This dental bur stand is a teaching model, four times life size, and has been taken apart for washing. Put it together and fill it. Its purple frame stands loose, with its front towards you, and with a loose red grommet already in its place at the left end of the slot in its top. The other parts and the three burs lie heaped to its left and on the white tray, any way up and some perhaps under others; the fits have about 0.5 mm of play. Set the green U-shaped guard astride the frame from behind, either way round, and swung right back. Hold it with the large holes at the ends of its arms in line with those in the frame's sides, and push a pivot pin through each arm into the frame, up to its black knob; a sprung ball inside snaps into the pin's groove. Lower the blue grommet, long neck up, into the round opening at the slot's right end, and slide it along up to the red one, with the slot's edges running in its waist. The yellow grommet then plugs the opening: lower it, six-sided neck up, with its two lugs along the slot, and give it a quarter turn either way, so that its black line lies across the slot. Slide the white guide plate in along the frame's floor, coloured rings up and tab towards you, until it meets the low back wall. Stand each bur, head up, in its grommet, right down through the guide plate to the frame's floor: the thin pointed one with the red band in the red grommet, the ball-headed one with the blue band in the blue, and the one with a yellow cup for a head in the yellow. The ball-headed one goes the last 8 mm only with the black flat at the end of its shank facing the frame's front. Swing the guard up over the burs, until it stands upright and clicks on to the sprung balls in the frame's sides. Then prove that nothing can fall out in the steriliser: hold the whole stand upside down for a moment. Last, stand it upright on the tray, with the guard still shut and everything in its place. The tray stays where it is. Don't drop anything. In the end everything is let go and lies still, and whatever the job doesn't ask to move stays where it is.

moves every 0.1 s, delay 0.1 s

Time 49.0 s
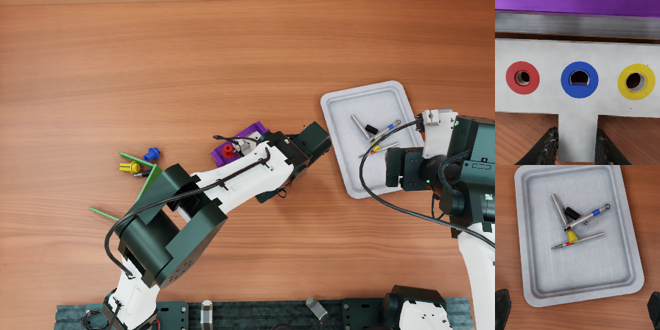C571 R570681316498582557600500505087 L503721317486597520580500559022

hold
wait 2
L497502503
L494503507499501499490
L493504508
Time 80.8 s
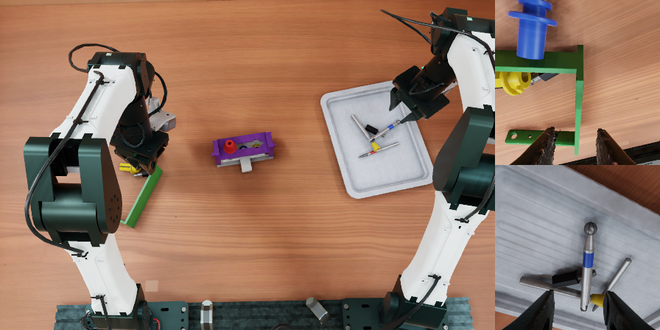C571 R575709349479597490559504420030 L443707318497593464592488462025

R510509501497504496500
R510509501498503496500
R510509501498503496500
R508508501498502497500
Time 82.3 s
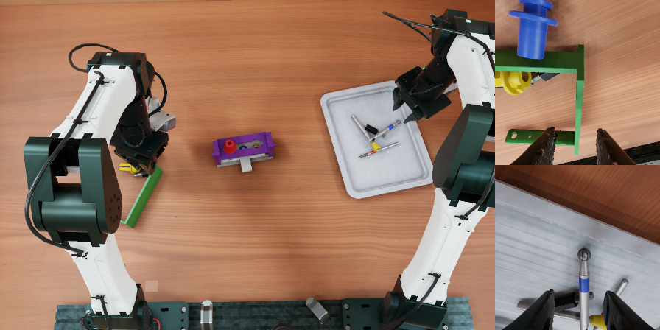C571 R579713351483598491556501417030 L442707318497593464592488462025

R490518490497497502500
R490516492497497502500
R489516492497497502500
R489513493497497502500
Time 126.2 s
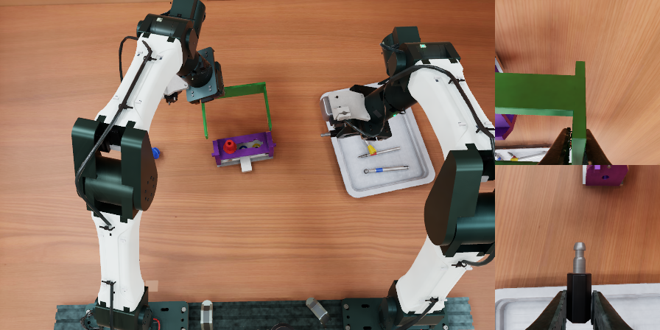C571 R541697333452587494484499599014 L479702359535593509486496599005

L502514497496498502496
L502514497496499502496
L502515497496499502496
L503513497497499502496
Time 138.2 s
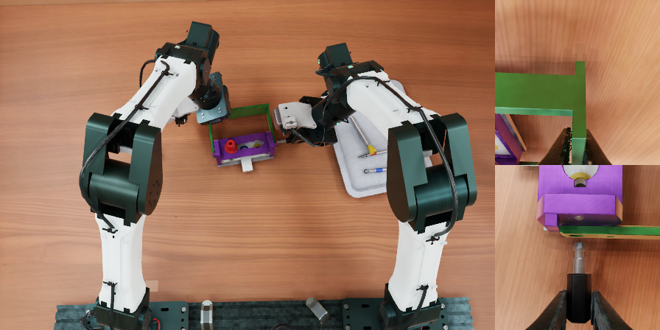C571 R520718339451587492482499598014 L482717354530595507482499598005

R500502497 L499504500
R500502497 L499504500
L499504500
L499504500
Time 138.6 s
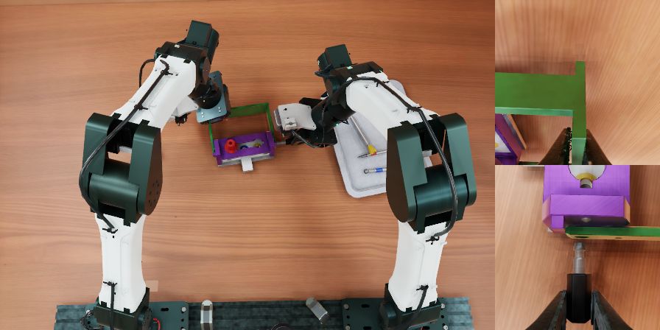C571 R520718338452587491482500598014 L482716354530595507482499598005

L499505499
L499505499
L499505499
L499505499
L499505499
L499505499
L499505499
L499505499
L499504499
L499504499
L499503499
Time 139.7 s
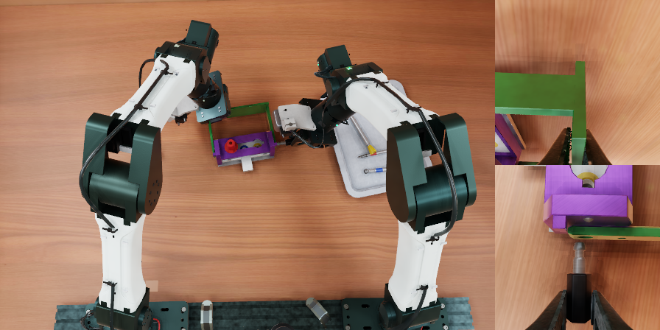C571 R520718338452587491482500598014 L482716354531595507482499598005

L499502499
L499502499
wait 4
R501498502 L499502501
R502498504499500500490 L500503503
R502498504 L500503503
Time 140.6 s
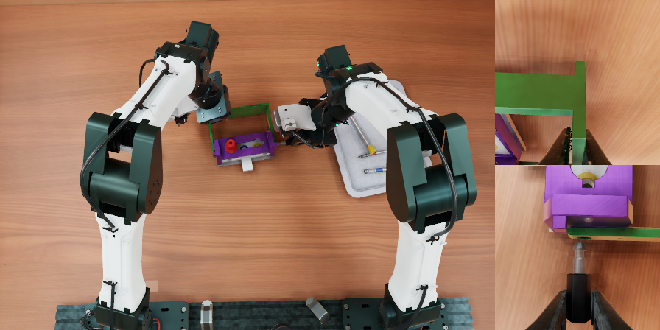C571 R520718338452587491482500598014 L482717354531595506482500598005

R502498506 L500501503
R501498507 L500500503
R501498507 L500499503
R501498507 L500499503
R501498507 L500499503
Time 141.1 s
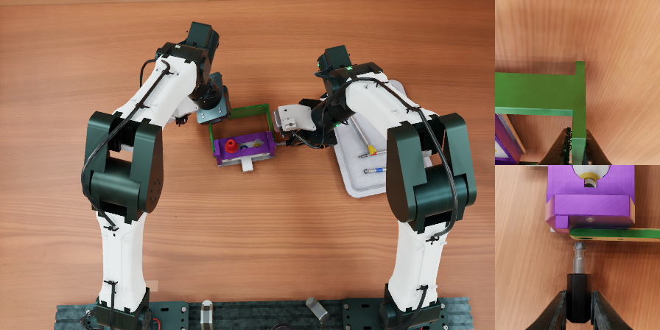C571 R520718337452587490482501598014 L482718354531595506482500598005

R502499506 L500499503
R501502502 L500498503
R501503500 L500498502
R501503500 L500498501
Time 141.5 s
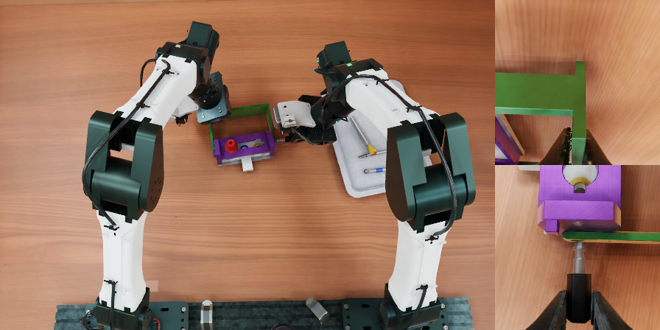C571 R519717339452587491481500598014 L482718354530595505482500598005

L500498501
L500498501
L500498501
L500498501
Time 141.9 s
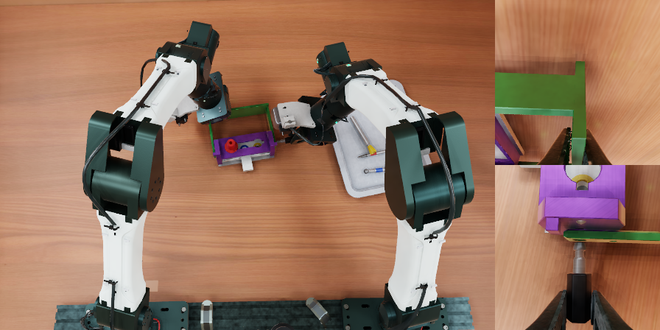C571 R519718339452587490481500598014 L481718355530595506482500598005

L500498501
L500498501
L500498501
hold
hold
L500497500
R501500501 L500496500
L501497500
L500497500
L500498499
L501498499
L501498499
L501498499
L501498499
L501498500
L501498500
L501498500
L501498500
hold
L501498500
L501498500
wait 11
R498500500 L500498500
R496500501 L500497499
R497500501 L500497499
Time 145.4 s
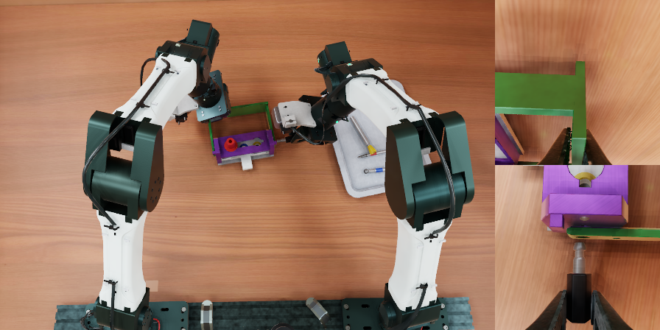C571 R520718339452587491481500598014 L481717355530595506482499598005

R497500500 L500497499
R497500499 L500497499
R497500499 L500497499
R497500499 L500497499
L500497499
L500497499
L500498499
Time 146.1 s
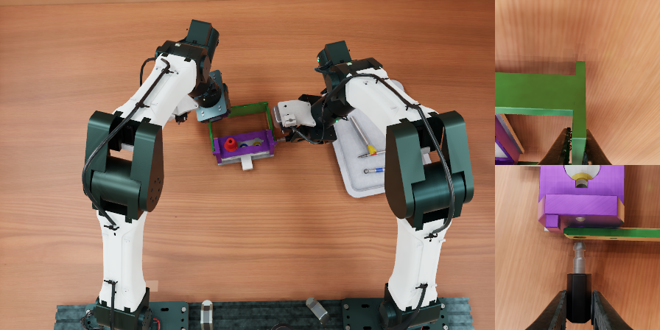C571 R519718340451587491481500598014 L481717355530595507482499598005

hold
hold
L500502499
L500503498
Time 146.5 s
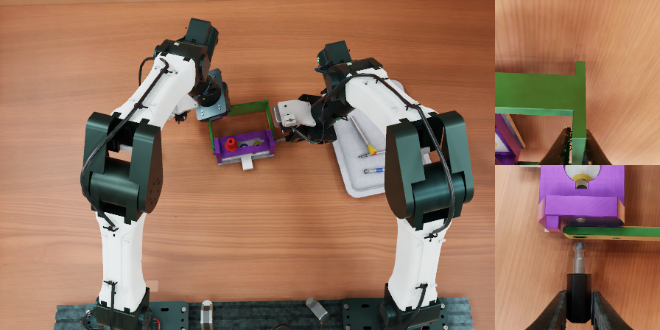C571 R519718340451587491481500598014 L481716355531595507482498598005

L499505498
L499505498
L499505498
L499505498
L499505498
L499505498
L499505498
L499505498
L499505498
L499505498
L499504498
L499504498
L499504499
L499504499
L499504499
L499504499
L499504499
L499506499
L499508499
L500509500
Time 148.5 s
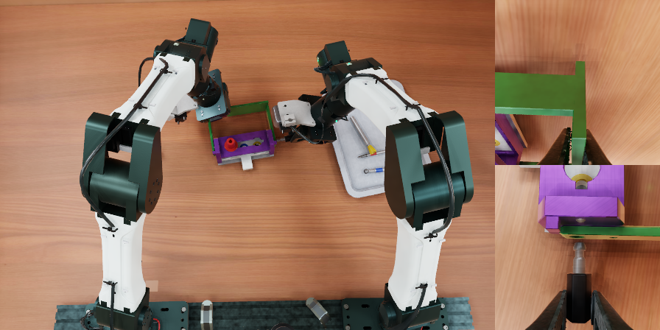C571 R519718340451587491482500598014 L481716354531595506482499598005

L500508502
L500507503
L500506503
L500506503
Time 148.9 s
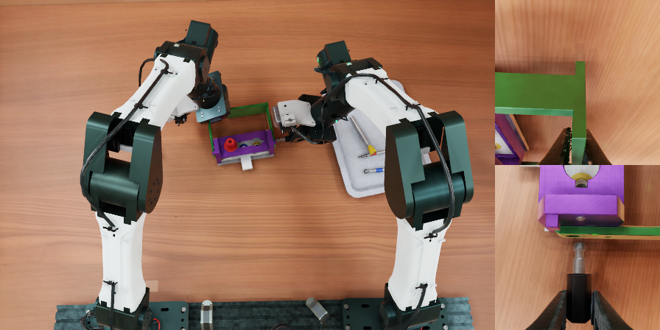C571 R519718340451587491482500598014 L481717354531595506482500598005

L500505503
L500505503
L500504502
L500503502
L500503502
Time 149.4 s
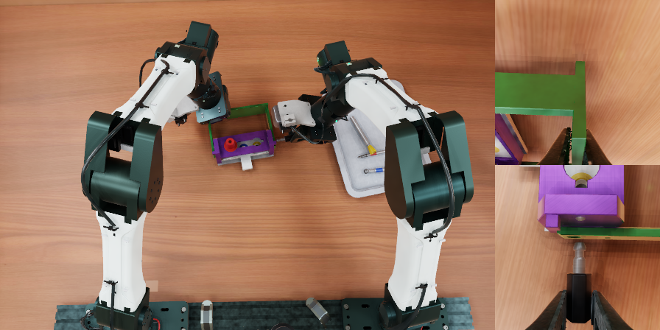C571 R519718340451587491482500598014 L481718354531595506482500598005

L500502502
hold
hold
hold
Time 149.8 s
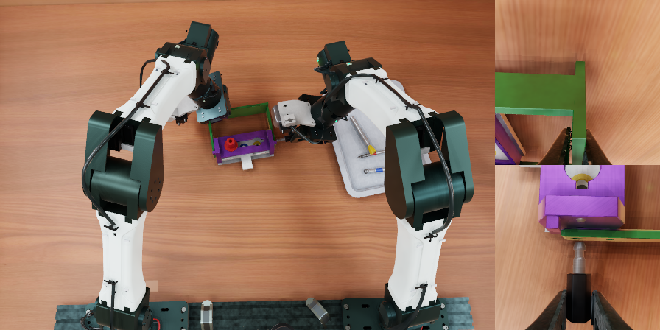C571 R519718340451587491482500598014 L481718355531595506482499598005

hold
L500500500498500500496
L500500501
L500500502497500500496
L500500502497500501496
L499500502497500500496
L499500502
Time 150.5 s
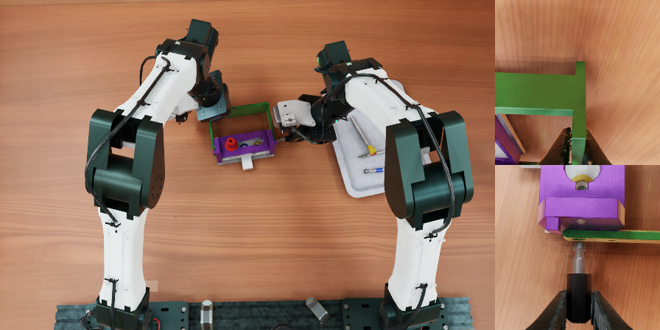C571 R519718340451587491482500598014 L482718355531595504482502598005

L499500502
L499499502
L499499501
L499499501
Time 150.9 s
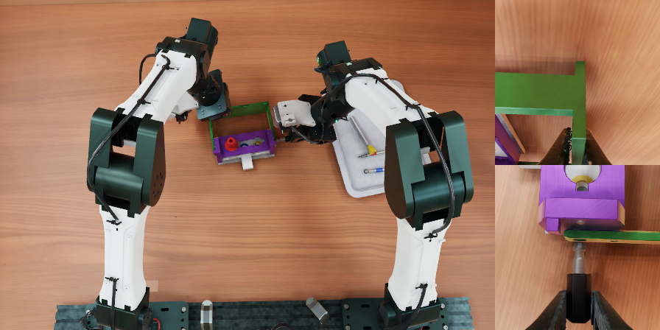C571 R519718340451587491482500598014 L482718355532595502482503598005

L498499501
L499499501
L499499501
hold
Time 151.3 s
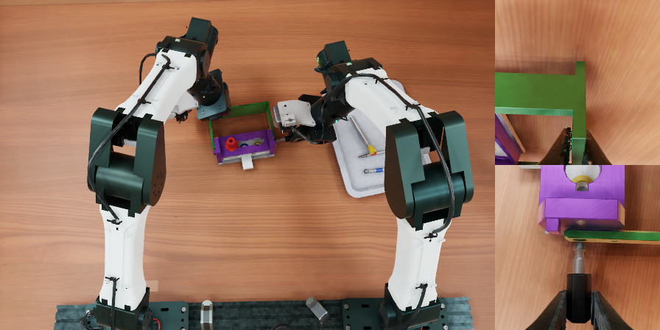C571 R519718340451587491482500598014 L482718356532595502482504598005

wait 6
R499500500499499500490
R498500499
R497500499
R497500498
R496501499500499500490
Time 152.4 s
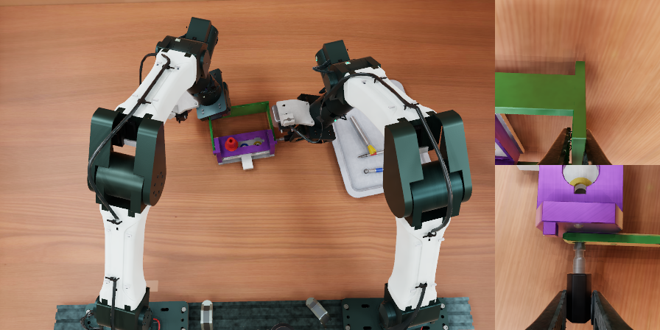C571 R519718340452587490481500598014 L482718356532595502482504598005

R497501499
R497501499
R497500499500499500490
R496500498
R495500498500498500490
R494500498
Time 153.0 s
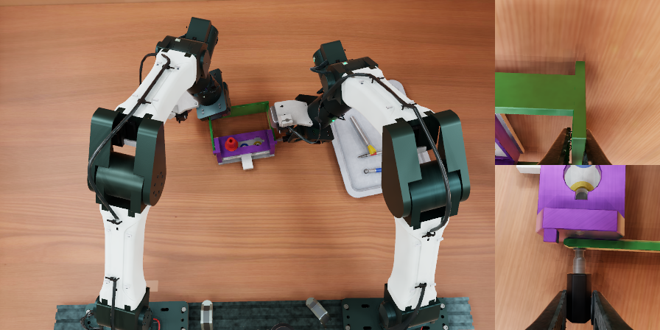C571 R518718340452587490480500598014 L482718356532595502482504598005

R494500498
R495500498499498500490
R496500498
R497501498
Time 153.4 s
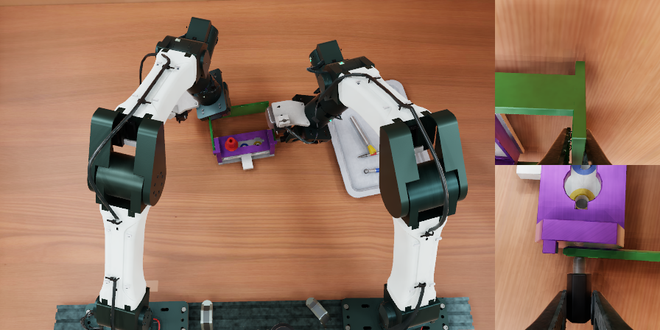C571 R516718339452587489479500598014 L482718356532595502482504598005

R498500498
hold
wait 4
R499500499 L500500500499500501496
R498500500 L501500500
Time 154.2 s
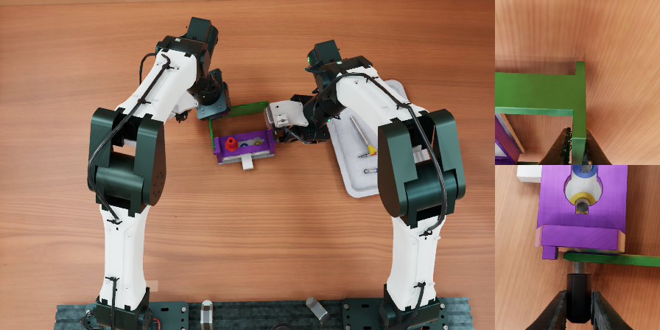C571 R516718339452587489478501598014 L482718356531595502482504598005

R496500499 L502500501
R496500499 L503501501
R495500499 L504501501
R494500499 L504501501
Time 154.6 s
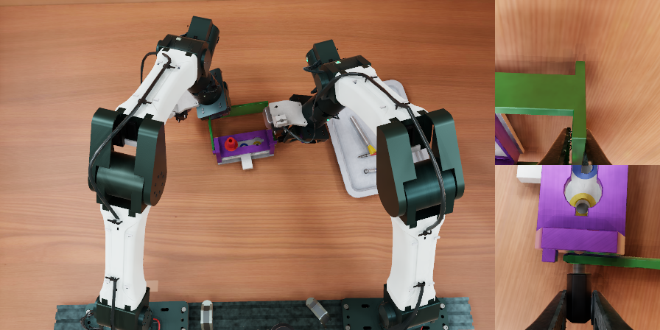C571 R515718339452587488478501597014 L481718356530595502482503598005

R494500499 L504502501
R494500498 L505502501
R494501498 L505502500
R493501498 L505502500
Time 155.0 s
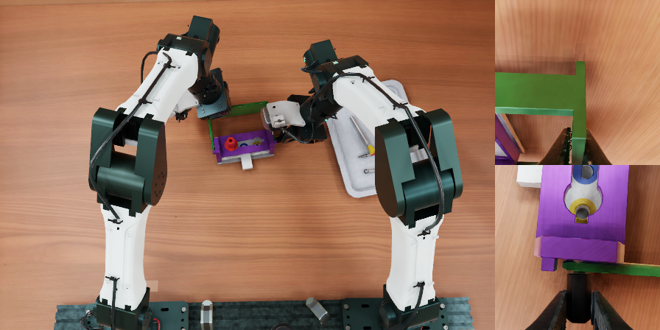C571 R514718339453587488477501597014 L481718356530596502482504598005

R494501498 L504502500
R494501498 L503502500
R495501498 L503502500
R495501498 L503502500
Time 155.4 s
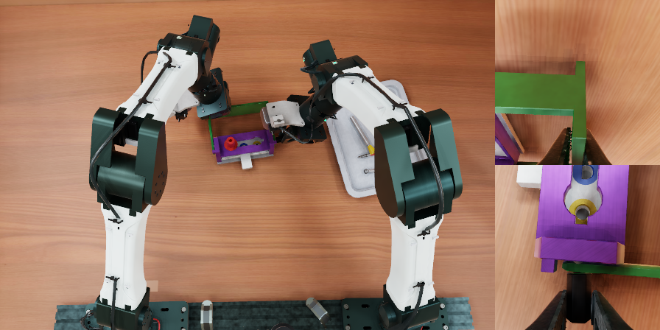C571 R514718339453587488478501597014 L481718356529596502482504598005

R494501498 L503502500
R494501498 L503502500
R495501497 L503502500
R495500497 L503502499
R496500497 L503502499
R496500497 L503502499
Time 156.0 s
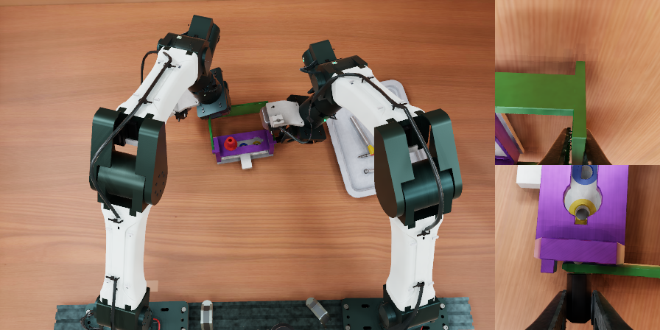C571 R514718339453587488478502598014 L481718356529596502483504598005

R496500497 L503502499
R496500497 L503502499
R498500499 L502501500499499500496
R500500500500500500490 L500500500499500501496
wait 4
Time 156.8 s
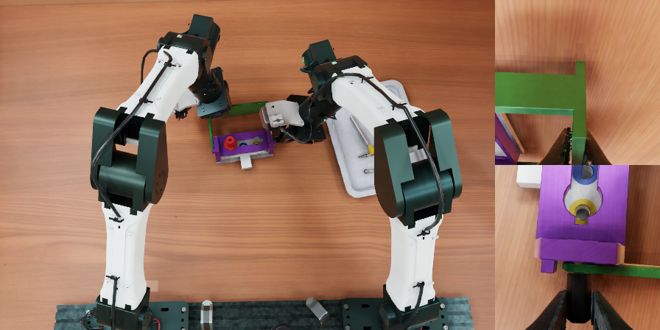C571 R514718339453587488479502598014 L481718356529596501483504598005

L501500499499499500519
L501500499499499500519
L501498500500500500513
R502501501 L504491501502503498500
R503500501 L503485502502503497500
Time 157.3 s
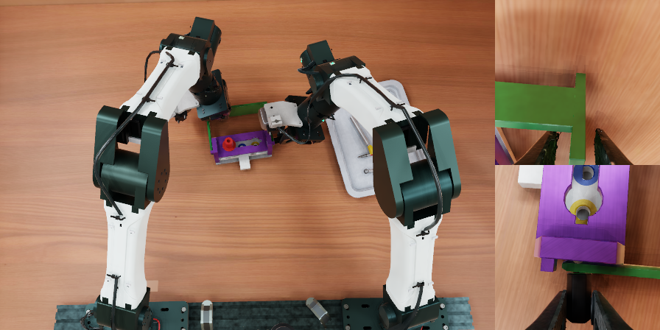C571 R513718339453587488478502597014 L480720356526597500479505598022

R503500501 L500481501502503497500
R503500501 L499478501502503497500
R503500501 L498476501503503497500
R503500501 L496466502504503496500
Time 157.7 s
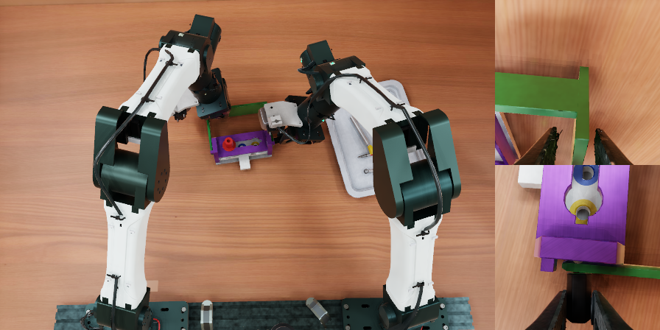C571 R513718339453587488478502597014 L480718355525597499480507598022

R502501501 L493457502504503496500
R502501501 L483456495505502502500
R502500500 L474460488506502507500
L478469488505502507500
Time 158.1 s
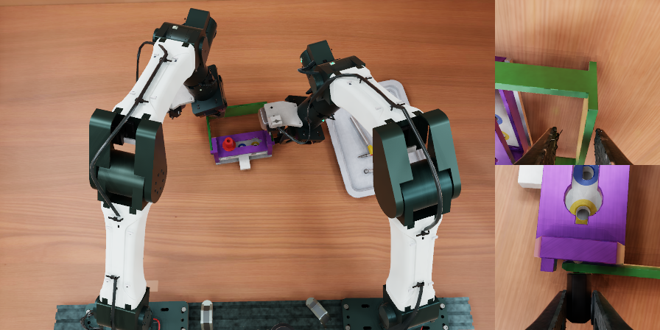C571 R513718339453587488478502597014 L477712354524597497480508598022

L471482479502502511500
L466493473500502514500
L465494471500502515500
L463492471501502515500
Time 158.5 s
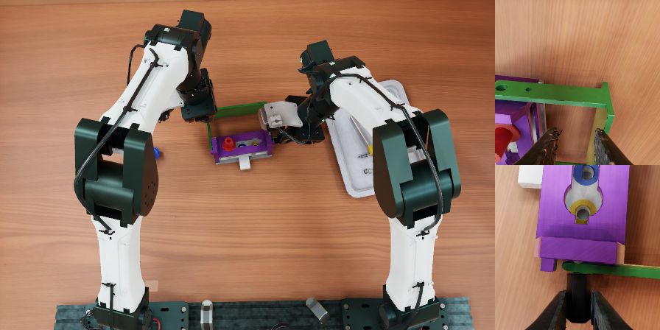C571 R513718339453587488478502597014 L471708347512599497479505598022

L462492470501503516500
L464494472501503515500
L464498472502503515500
L463500470501503515500
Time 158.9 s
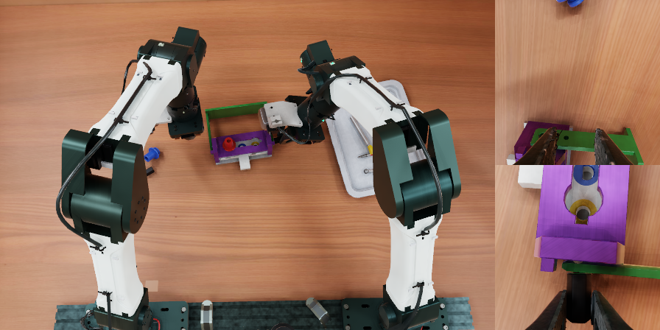C571 R513718339453587488478502597014 L460708337495600495479504598022

L464500470501503514500
L468500475501503513500
L473500479501503511500
L477501482501503509500
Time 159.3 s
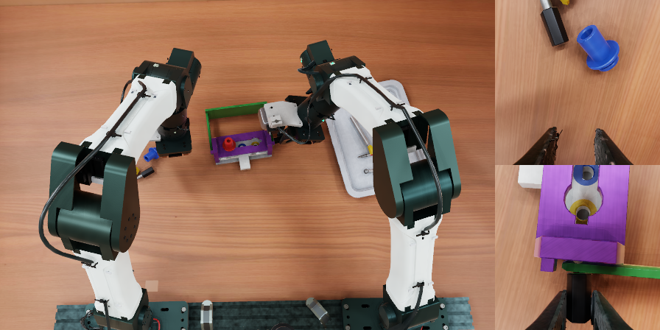C571 R513718339453587488478502597014 L453710329483598494480503598022

L480500484501503507500
L483499486501503506500
L487497490501503504500
L488497491501503503500
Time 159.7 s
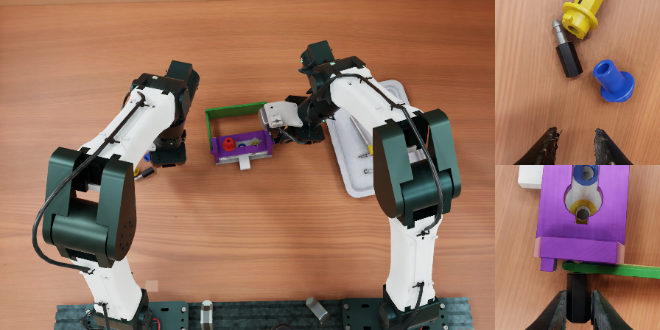C571 R513718339453587488478502598014 L449712325475597494481502598022

L489497491501502503500
L488498489500502503500
L488498489500502503500
L489498490501502503500
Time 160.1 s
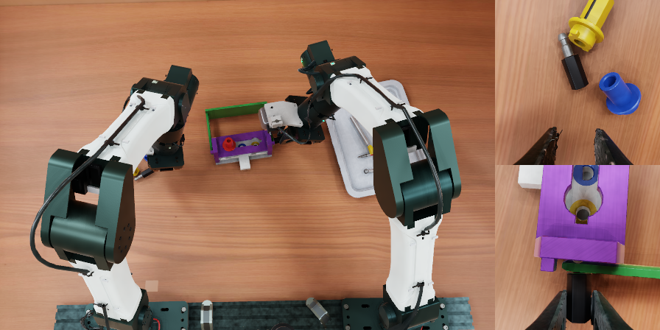C571 R513718339453587488478502598014 L447713323472596493481502598022

L491497492
L492496494
L494495495
L494496495
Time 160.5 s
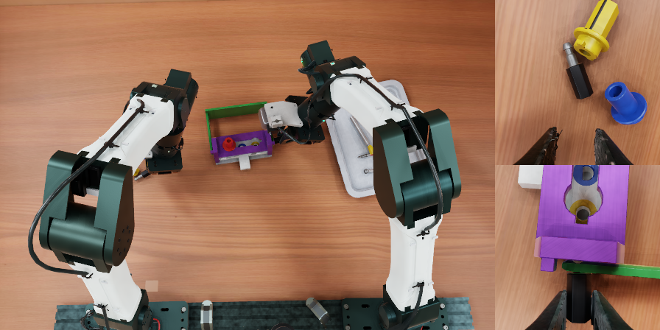C571 R513718339453587488478502598014 L446713322470595493481501598022

L494496495
L495496495
L496496497
L497498498
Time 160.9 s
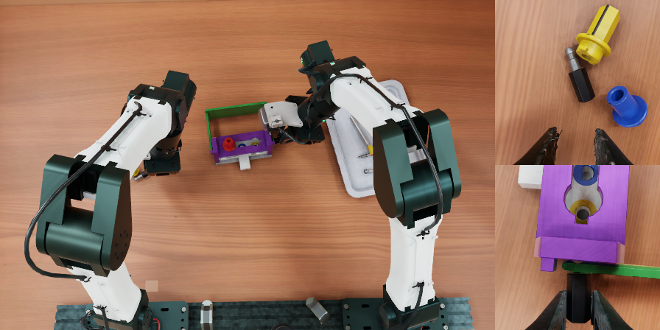C571 R513718339453587488478502598014 L445712321470595494482500598022

L498500499
hold
hold
hold
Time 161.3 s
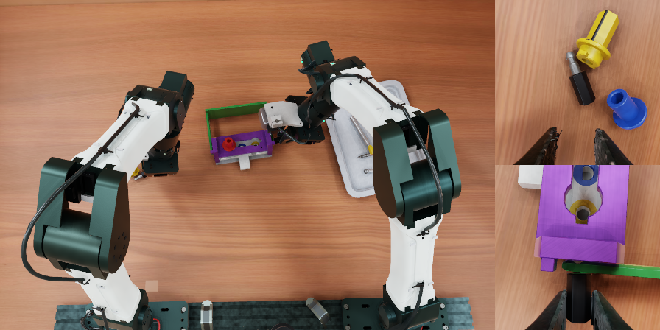C571 R513718339453587488478502598014 L444712321470595495483500599022

R501501500500500500519 L499497500498508496514
R500500500500500500519 L497493501496517492514
R500500501500500500515 L497490501496529488507
R499497505 L499490502495539485500
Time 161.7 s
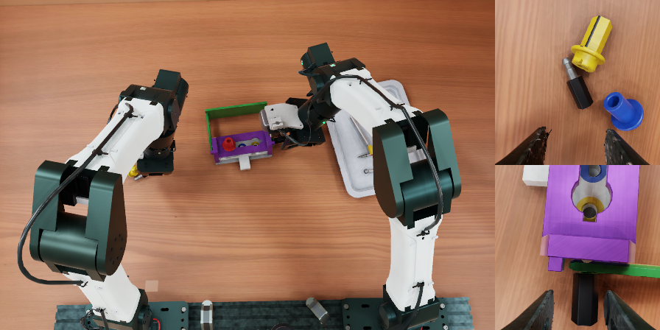C571 R514719338453587487478503598031 L442711321473596496491502600036

R502493505 L501492501496546484500
R505489506 L502494501497550484500
R507484507 L503496500499553485500
R509480510503500501500 L504496501502554486500
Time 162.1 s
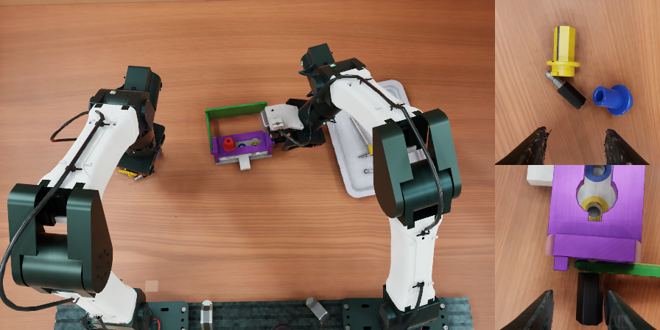C571 R514719337453587485478505597032 L440707323486599503531501595036

R513470513505500501500 L505497501505555488500
R516462514505500501500 L505498501507555489500
R519462507503501510500 L505499501509555492500
R521464501502502519500 L505500501512555493500
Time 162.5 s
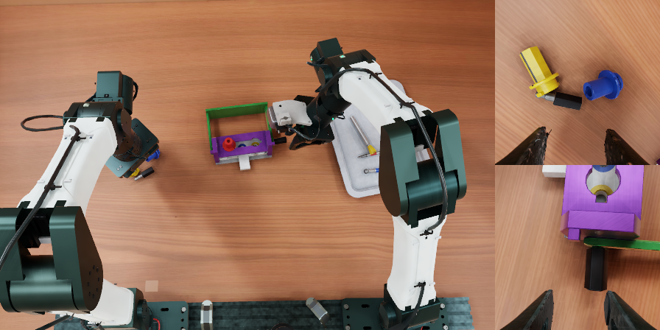C571 R519714337454587482479509597032 L438706324500599513573491568036

R525463491499506532500 L505500501514554495500
R526461481497509540500 L505500502516554497500
R525454482500512545500 L506501502518553499500
R522447489506516547500 L506502502519552500500
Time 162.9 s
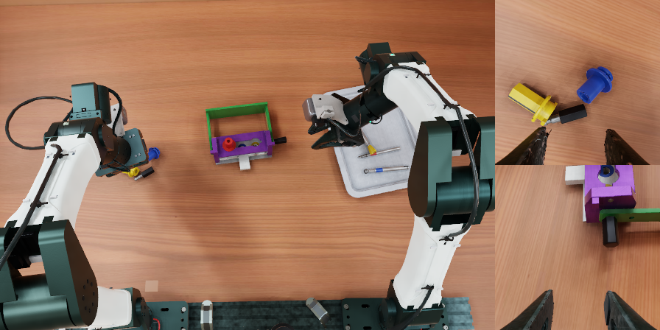C571 R530707333431571483487511599032 L436707325511596525596483523036

R518446497511517543500 L506503501520551502500
R517448502513518538500 L507503502521550504500
R513457505513515529500 L508504502520545505500
R511464506512513522500 L508504502519540505500
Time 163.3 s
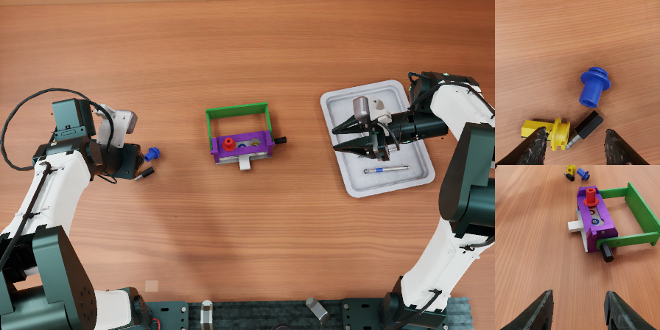C571 R538695329408539500503507600032 L435709325521591536596488475036

R505473505510508514500 L508503501515531503500
R502480504507505509500 L509502500512525501500
R500485503505503505500 L509499502508517499500
R501488502504502504500 L509498502505511498500
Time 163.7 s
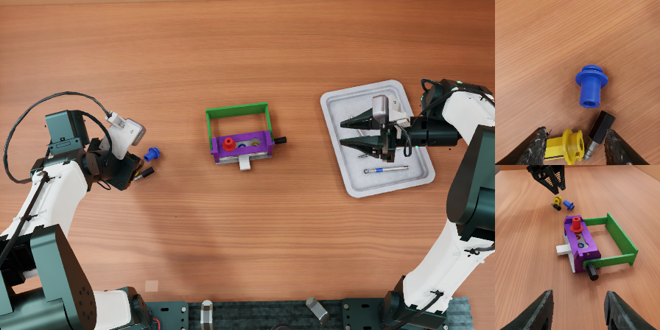C571 R540690330404526509510502599032 L435711325526587542585500448036

R501490501503502503500 L509497502503506497500
R501490502503501502500 L508498502502504496500
R502492502503501502500 L508498502502503496500
R502495502 L508498502502502496500
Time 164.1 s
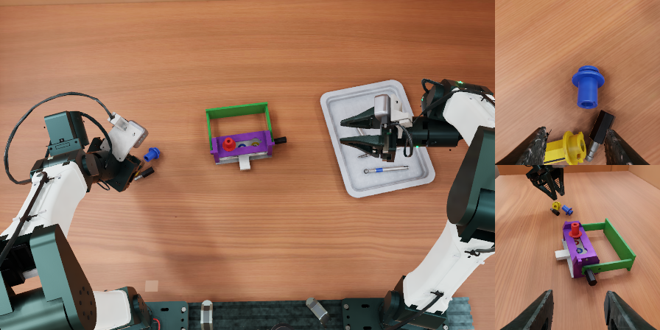C571 R540688330404524511511501599032 L435711325528586542582502443036

R501497502 L506499501501502496500
R501498502 L505499500500501497500
L503500500
hold
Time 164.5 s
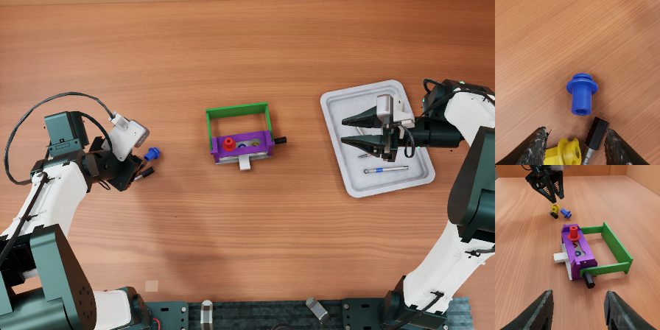C571 R540688330403523512512500599032 L437710326531585543581500441036

hold
hold
hold
hold
